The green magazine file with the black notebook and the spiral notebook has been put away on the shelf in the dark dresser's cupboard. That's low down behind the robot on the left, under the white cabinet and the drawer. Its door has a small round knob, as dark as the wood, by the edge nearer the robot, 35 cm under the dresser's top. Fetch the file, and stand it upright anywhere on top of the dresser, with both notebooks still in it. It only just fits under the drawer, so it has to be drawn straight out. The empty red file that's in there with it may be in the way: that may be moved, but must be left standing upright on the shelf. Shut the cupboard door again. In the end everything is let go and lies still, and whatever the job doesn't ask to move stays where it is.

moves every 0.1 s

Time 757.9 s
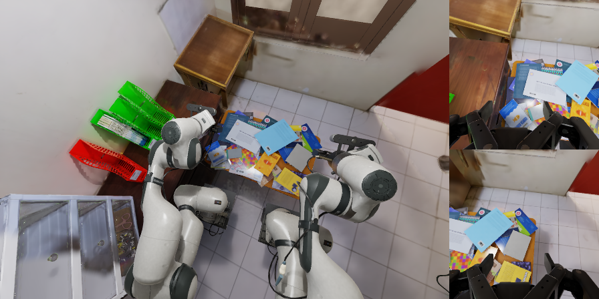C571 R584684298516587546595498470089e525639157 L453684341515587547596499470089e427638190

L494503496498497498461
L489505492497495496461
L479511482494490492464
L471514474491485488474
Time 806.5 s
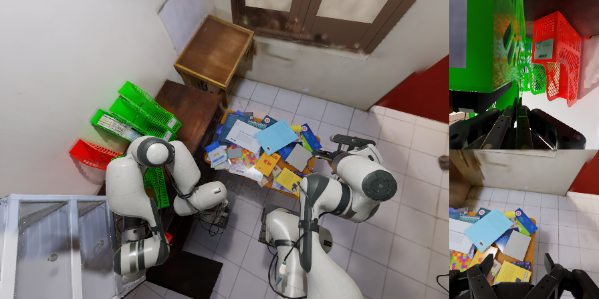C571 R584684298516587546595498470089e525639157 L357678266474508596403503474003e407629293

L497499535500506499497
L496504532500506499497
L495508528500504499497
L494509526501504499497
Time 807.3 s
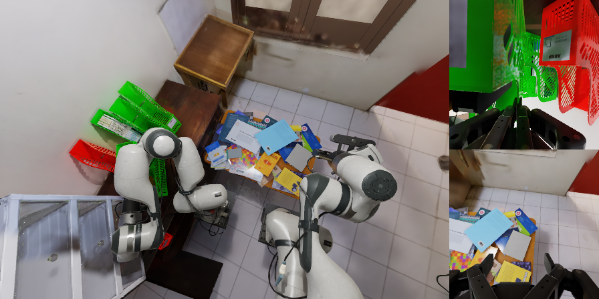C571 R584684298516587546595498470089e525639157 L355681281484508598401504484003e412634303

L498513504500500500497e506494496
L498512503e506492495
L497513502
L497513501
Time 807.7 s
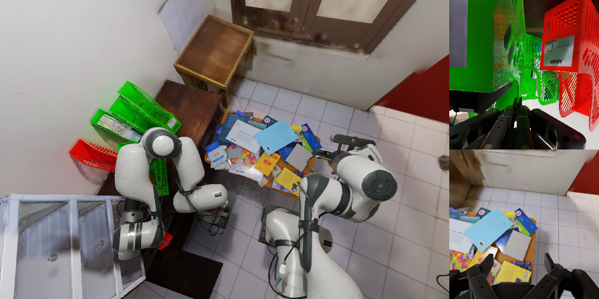C571 R584684298516587546595498470089e525639157 L355683282485508598401506484003e412635303

L498514500
L498511499
L498508498
L498505498
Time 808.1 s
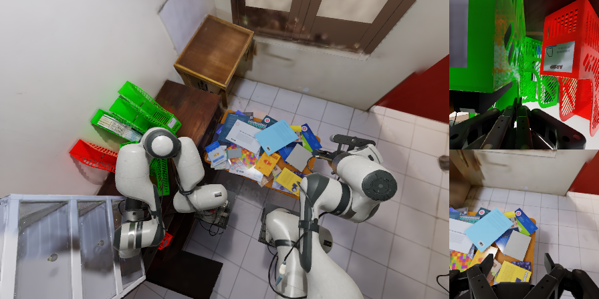C571 R584684298516587546595498470089e525639157 L355686283485509598401506485003e411635303

L498504497
L498504497
L499503498
L499502499
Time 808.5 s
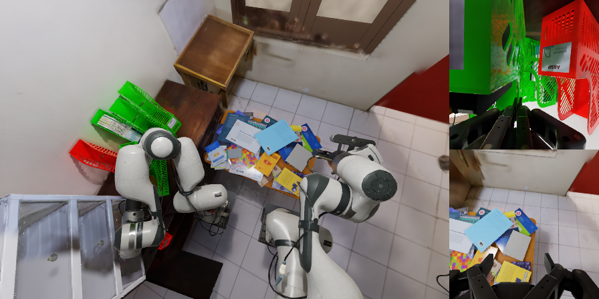C571 R584684298516587546595498470089e525639157 L354686282484508598401504483003e412633302

L500503500
L501503500
L502503501
L502503501
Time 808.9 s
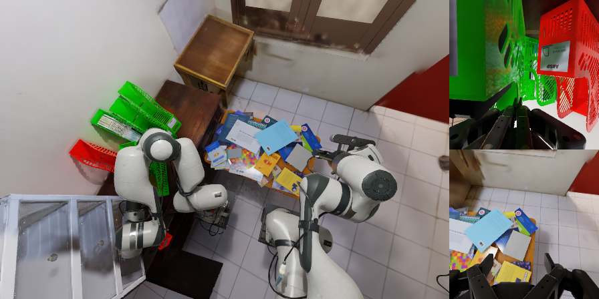C571 R584684298516587546595498470089e525639157 L354686282483506598401503483003e413631300

L502503501
L502503501
L502503500
L502503500
L502503500498501499532
L502503500498501499532
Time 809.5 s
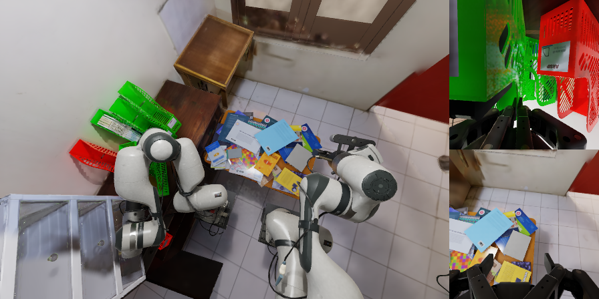C571 R584684298516587546595498470089e525639157 L354686282484507598401503483010e413631300

L502503500498501499530
L500501500499500500520
L499500500499500500511
hold
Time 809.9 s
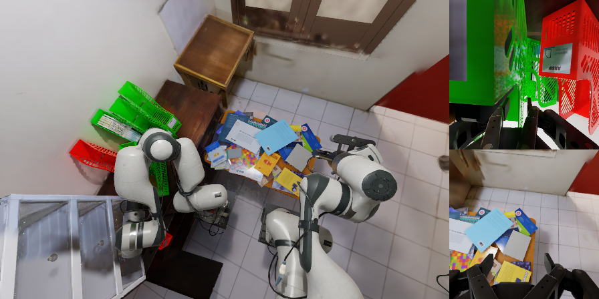C571 R584684298516587546595498470089e525639157 L355687282484507598401504484035e413632300

hold
hold
L498499500
L499498500
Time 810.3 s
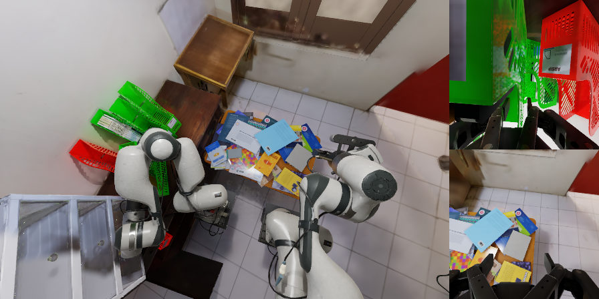C571 R584684298516587546595498470089e525639157 L354687282485508598401503484035e412632301

L499498499
L499498499
hold
L501497492
L503496484
L511493471
L518490461
L517487464
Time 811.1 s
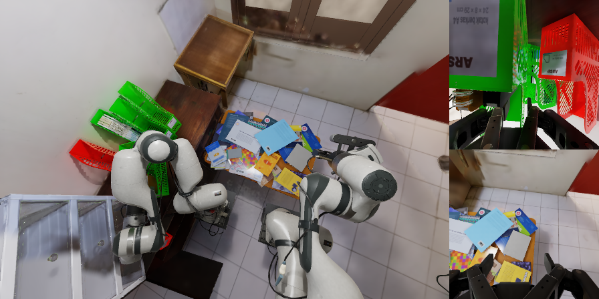C571 R584684298516587546595498470089e525639157 L357688276484512598402504483035e409631298

L520482463504500502500
L524480463504501503500
L529479461504501503500e506470453
L523482470505501503500e509473460
